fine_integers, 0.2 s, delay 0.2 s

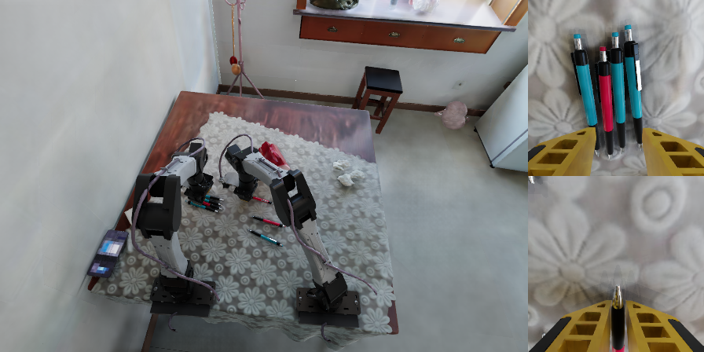R 367 61 19, 0 1 -100, 96 -27 0, 9. L 337 223 50, 9 -2 -100, 94 -31 9, 36. Camera -190 -15 968, 57 1 -82, 6 -100 3
36720,6082,1929,-25010,-18878,-165,938,33737,22338,4982,24887,17948,914,3580

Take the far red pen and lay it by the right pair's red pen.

36663,6206,1460,-24956,-19037,-131,0,33736,22338,4978,24888,17949,912,3612
